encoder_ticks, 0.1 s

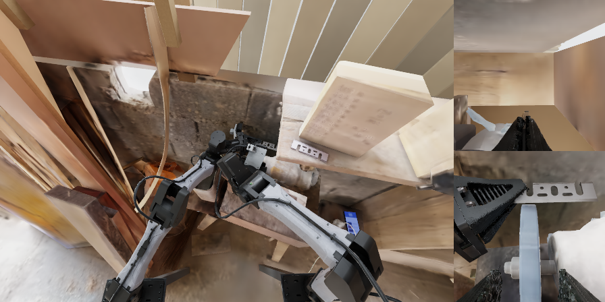R joints 41 105 86 -39 49 49, 412 -123 183, 74 -36 -56, -41 -91 4, 38. L joints -31 161 129 36 49 -94, 527 -157 141, 16 -99 6, 0 6 100, 4. Camera 110 -3 785, 50 -2 -87, -2 -100 1
2511,3248,3022,1604,2606,2608,38,1696,3875,3516,2461,2608,978,4

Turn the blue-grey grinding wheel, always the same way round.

2469,3307,3066,1673,2602,2538,39,1697,3879,3521,2453,2608,978,0
